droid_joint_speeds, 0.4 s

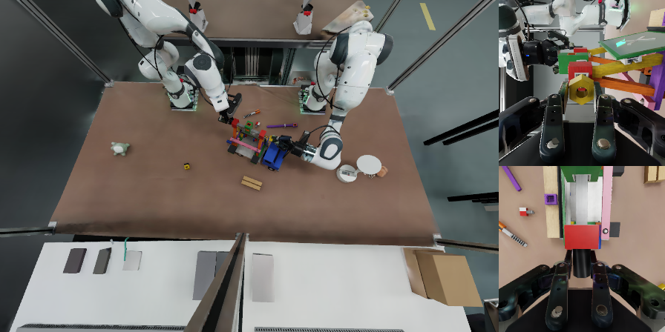R joints 53 -5 -4 -127 6 133 -19, 352 -94 283, 4 18 -98, 91 -42 -4, 24. L joints -18 29 9 -112 -84 78 -128, 462 150 276, -41 -91 -1, 1 1 -100, 30. Camera 877 25 1053, -31 0 -95, -2 100 0

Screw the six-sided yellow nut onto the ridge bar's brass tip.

[0.00, 0.00, 0.00, 0.00, 0.00, 0.00, 0.00, 1.00, 0.00, 0.00, 0.00, 0.00, 0.00, 0.00, 0.00, 1.00]
